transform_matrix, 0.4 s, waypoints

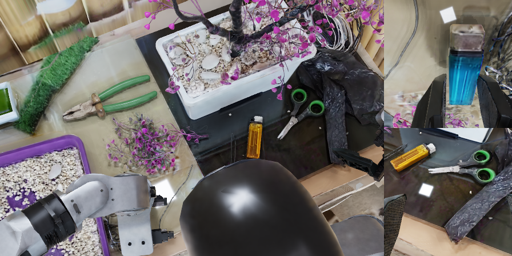R 165 -274 105, 75 34 -57, 39 -92 -3, 82. L 224 87 17, 24 -7 -97, 28 96 0, 23. Camera -8 82 761, 39 -16 -90, -39 -92 0
right matrix: 0.533 0.392 0.750 0.165 0.200 -0.919 0.339 -0.274 0.822 -0.031 -0.568 0.105; gripper: 0.082
left matrix: -0.931 0.278 0.236 0.224 0.270 0.961 -0.067 0.087 -0.246 0.001 -0.969 0.017; gripper: 0.023

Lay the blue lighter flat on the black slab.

right matrix: 0.533 0.393 0.750 0.165 0.200 -0.919 0.339 -0.274 0.822 -0.030 -0.568 0.106
left matrix: -0.874 0.434 0.217 0.207 0.419 0.901 -0.114 0.058 -0.245 -0.009 -0.970 0.066; gripper: 0.010
